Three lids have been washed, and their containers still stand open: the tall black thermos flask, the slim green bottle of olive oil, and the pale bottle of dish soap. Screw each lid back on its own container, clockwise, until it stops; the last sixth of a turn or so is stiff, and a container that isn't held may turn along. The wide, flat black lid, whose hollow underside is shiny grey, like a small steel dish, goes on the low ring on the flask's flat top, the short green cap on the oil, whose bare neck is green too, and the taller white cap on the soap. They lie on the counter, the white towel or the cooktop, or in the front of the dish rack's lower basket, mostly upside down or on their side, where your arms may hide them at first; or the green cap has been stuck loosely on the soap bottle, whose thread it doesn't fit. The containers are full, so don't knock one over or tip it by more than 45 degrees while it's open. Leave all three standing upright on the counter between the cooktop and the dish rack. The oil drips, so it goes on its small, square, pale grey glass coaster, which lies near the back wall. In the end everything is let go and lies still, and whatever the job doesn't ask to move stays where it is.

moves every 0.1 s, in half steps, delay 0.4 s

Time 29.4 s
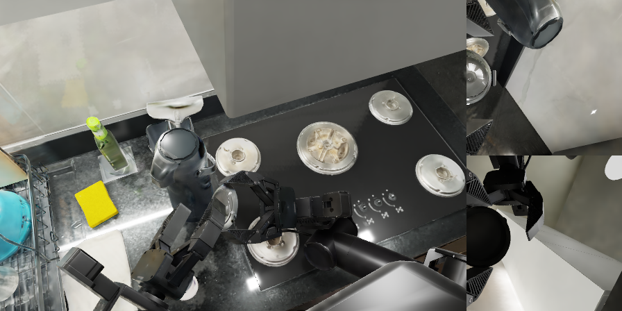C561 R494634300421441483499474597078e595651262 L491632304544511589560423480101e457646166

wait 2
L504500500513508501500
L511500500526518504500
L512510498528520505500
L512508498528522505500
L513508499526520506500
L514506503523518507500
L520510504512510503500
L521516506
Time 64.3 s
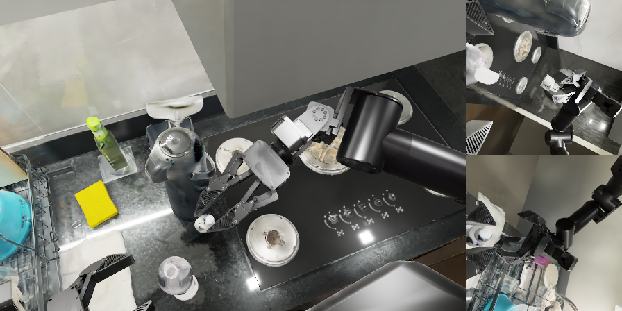C561 R487639292425535443436485575028e612624293 L466657275585514550552465422103e412609167

R481526482505496476490 L499556493511496522500e527530485
R480520479506494481490e454500518 L500552494509496516500e527532485
R487512488504498489490e473504509 L498526499505498509500
R494500493 L498522499505498509500
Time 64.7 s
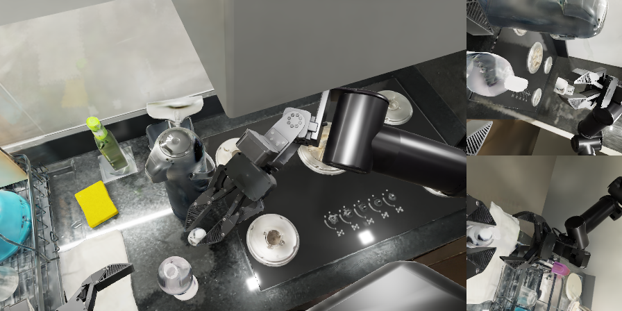C561 R483646289434550444433496574028e606622298 L465669273581524553558480421103e415613164

L498526499506498511500
L499526497503498508500
L498520499504498506500
L498518499504498506500
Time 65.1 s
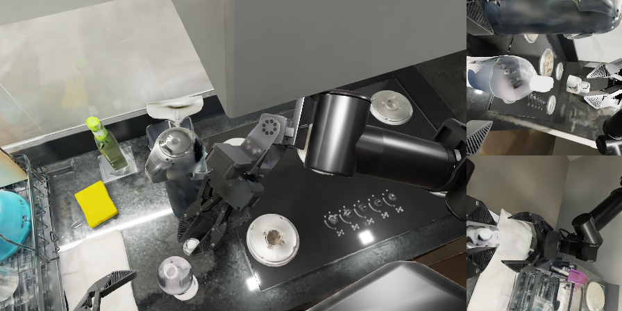C561 R480649285440557443431501573028e600622300 L465677273578529556560490421103e419616163

L501516498502500505500
L501514498502500505500
L498514499504498506500
L498514499502498505500
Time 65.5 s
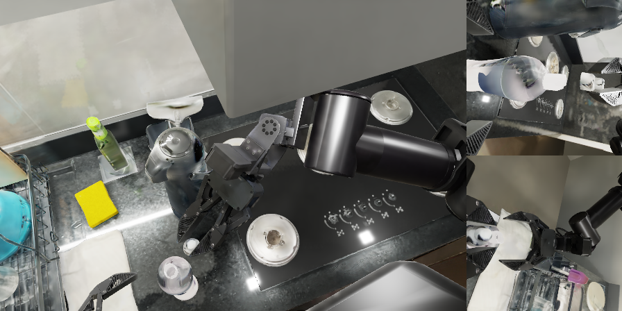C561 R480649286440557443431500573028e600622300 L465681272575532557562496421103e420618162

L501510498
L501504498
hold
hold
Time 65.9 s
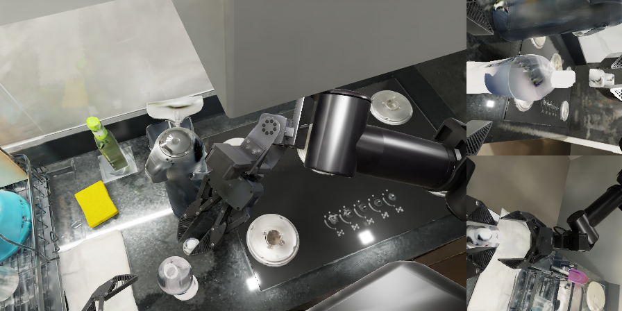C561 R480649286440557444431500573028e600622300 L464684272574534558562500422103e421619162

L519502516
L536502529
L536492529
L527494524
L524496520
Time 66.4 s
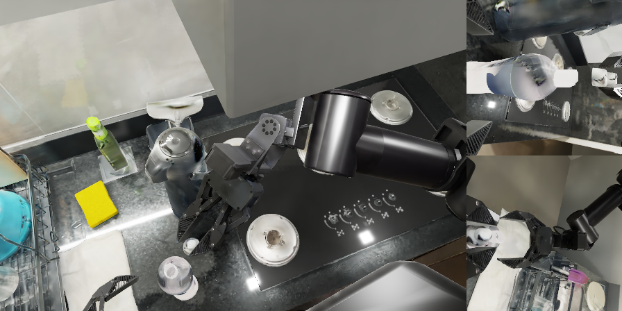C561 R480649286440557444431500573028e600622300 L465685272573535558563499422103e422620162

L522496520
L517496516
L514498512
L513498512
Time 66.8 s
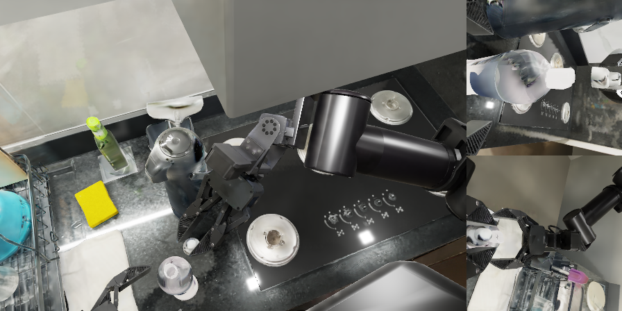C561 R480649286440557444431500573028e600622300 L472685277573535558562499422103e423623164

L513498512
L511496511
L512496509
L510498508
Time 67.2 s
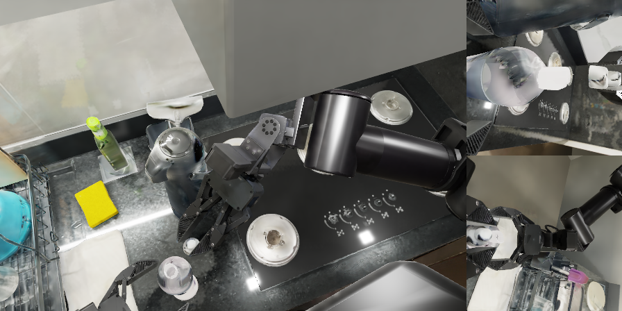C561 R480649286440557444431500573028e600622300 L475685279574534558562500422103e423625165

L507498505502500501460
L503498503502500501460
L502498501500500500460
L502500501500500500460
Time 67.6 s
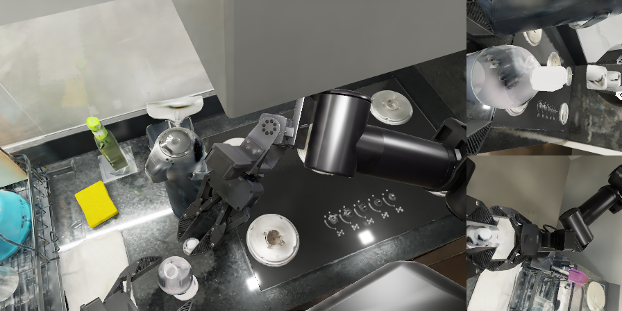C561 R480649286440557444431500573028e600622300 L477685281574534558562500422103e424626166

L502500501500500500460
L500500500500500500460
L500500500500500500460
L500500500500500500460
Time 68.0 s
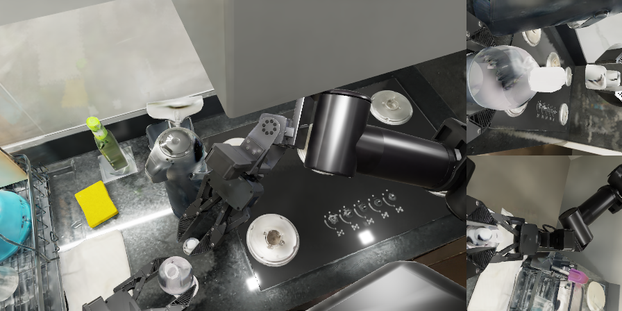C561 R480649286440557444431500573028e600622300 L477684281573534559562500422063e424626166

hold
hold
hold
hold
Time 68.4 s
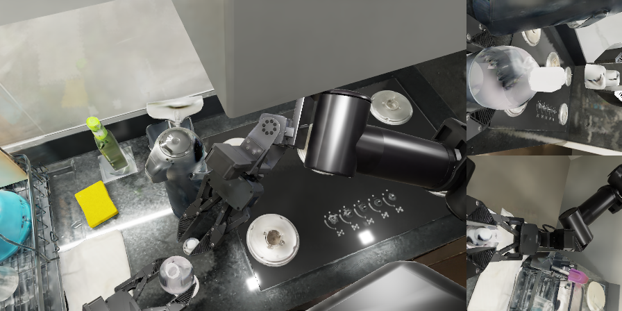C561 R480649286440557444431500573028e600622301 L477684281573534559562500422061e424626166

hold
R478504478
R458506459
R469500464
R476502473
R470508473
R480504475
R494506489
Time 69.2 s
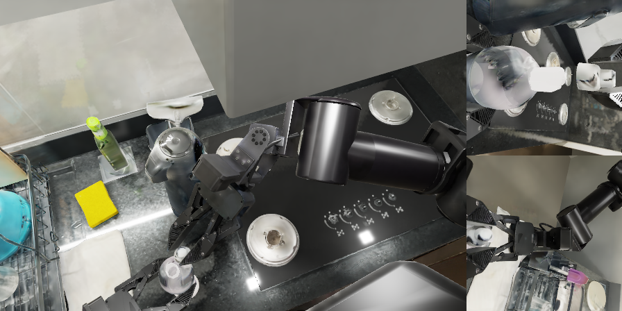C561 R475649281440557444431500573028e596624301 L477684281573534559562500422061e424626166

R497512497
R499518497
R499518497
R500520500
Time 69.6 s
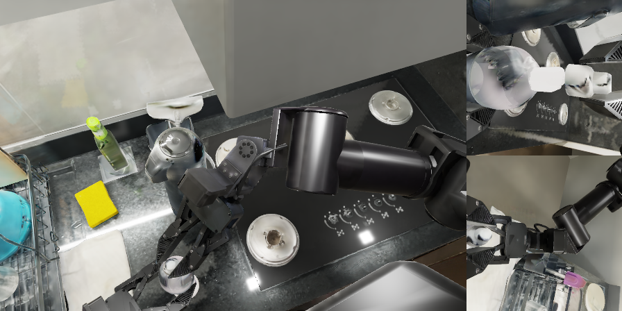C561 R471651277440557444432500573028e593625300 L477684281573534559562500422061e424627166

R502518501
R502518501
R502518501
R501518503
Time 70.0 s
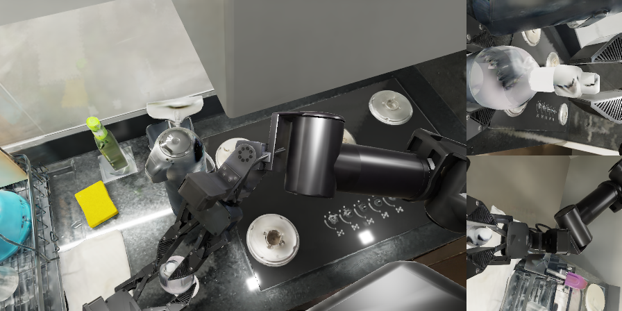C561 R471654277440557444431500573028e593626300 L477684281573534559562500422061e424627166

R502518501
R502514501
R502514501
R501516503
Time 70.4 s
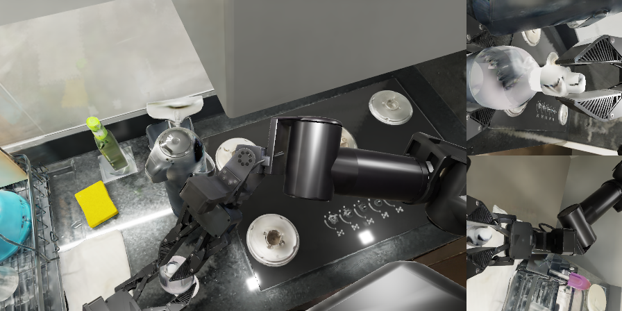C561 R471657277440557444431500573028e593627299 L477684281573534559562500422061e424627166

R502514501
R502512501
R502512501
R502512501
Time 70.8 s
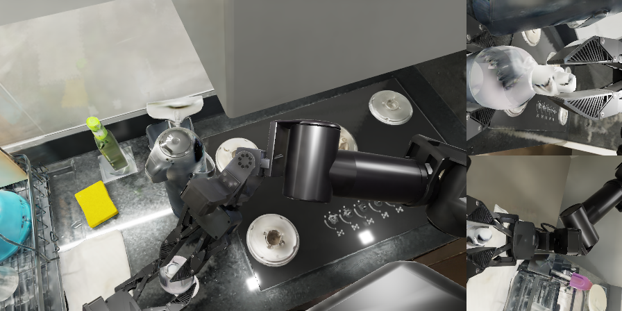C561 R471658277440556443431499572028e593628298 L477684281573534559562500422061e424627166

R502512501
R502512501
R502512501
R502512501
R502512501
R502512501
R502512501
R502512501
R502512501
R502512501
R502512501
R502510501
R501512503499514497490 L499500504500484500490
R501512503499528497490 L496500505500468500490
R505512498497532497490 L501500498499464497490
R506512496497530497490 L502500494499462497490
R506512496497530497490 L502500494499462497490
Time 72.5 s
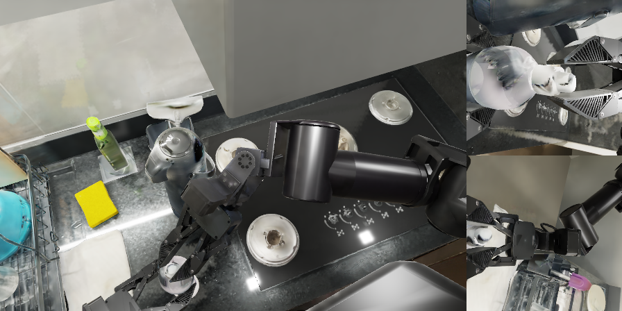C561 R470658278437556446434498575028e595629297 L476684282570535562566501425061e425626164

R506512496497532497490 L502502494499462497490
R507510499499532497490 L501502496499462497490
R505508498498530499490 L501502496500462496490
R503508497498530499490 L499502497500462496490
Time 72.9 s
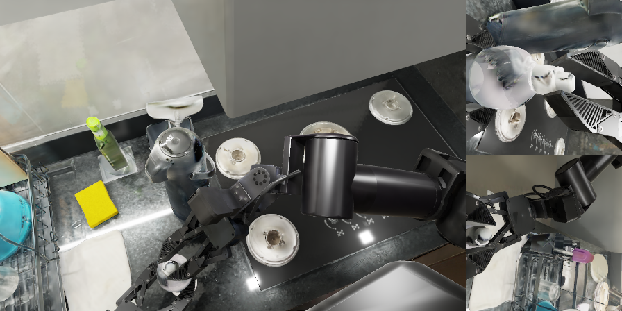C561 R470658278427556462453499588028e599632292 L474684283550534580585502447061e432625156

R503506499498532499490 L499502497499460497490
R503504499496532499490 L499502497499460497490
R503504499496532499490 L499502497499462497490
R502504501498532499490 L499502497499462497490
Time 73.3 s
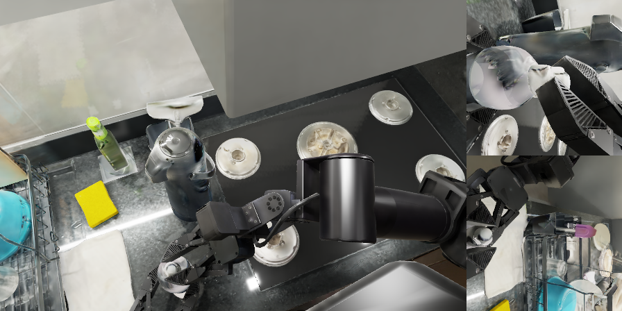C561 R470659278420557480475499597028e600639284 L474684284526534591596501472061e444626149

R503504499498532499490 L499502497500460496490
R503504499497532501490 L499502497500460496490
R502504501497532501490 L499502497499462497490
R502506501498532499490 L497502497499462497490
